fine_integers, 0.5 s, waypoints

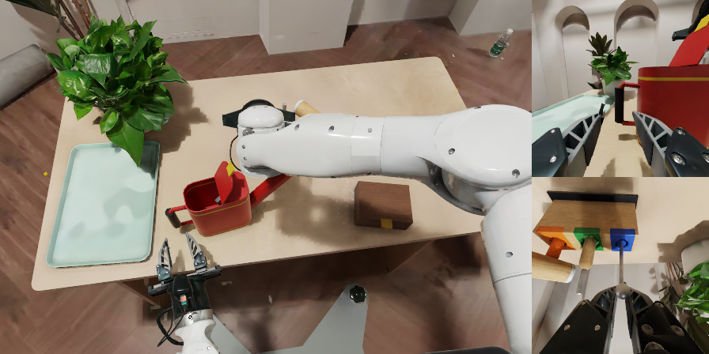R 615 38 202, 79 -3 -61, 4 100 0, 7. L 353 233 81, 98 21 0, 21 -98 0, 41. Camera 93 63 817, 48 -4 -88, -8 -100 0
61504,3778,20179,477,22259,-247,666,35330,23346,8070,-21100,-2238,-21086,4068

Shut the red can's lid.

61507,3788,20178,486,22261,-225,2850,35322,23342,8063,-21099,-2237,-21098,4098
